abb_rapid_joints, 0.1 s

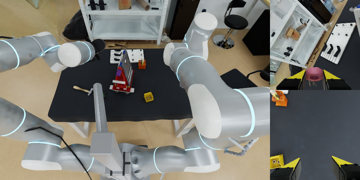R joints 102 -51 -93 126 10 37 -12, 519 -329 251, 17 3 -99, 19 -98 0, 48. L joints 89 37 -99 122 58 80 4, 623 195 317, 80 -7 -59, -54 -49 -68, 25. Camera -115 -42 965, 55 -1 -84, 1 -100 2
T_ROB_R: MoveAbsJ [101.9,-50.7,-93.3,126.3,9.8,36.9,-11.8], vmax, fine, tool0;
T_ROB_R: g_MoveTo 47.9;
T_ROB_L: MoveAbsJ [89.1,36.9,-99.2,122.4,57.9,79.8,3.5], vmax, fine, tool0;
T_ROB_L: g_MoveTo 25.3;

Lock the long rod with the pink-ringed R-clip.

T_ROB_R: g_MoveTo 48.2;
T_ROB_L: MoveAbsJ [88.9,43.2,-102.2,120.9,53.4,78.8,-4.2], vmax, fine, tool0;
T_ROB_L: g_MoveTo 0.0;
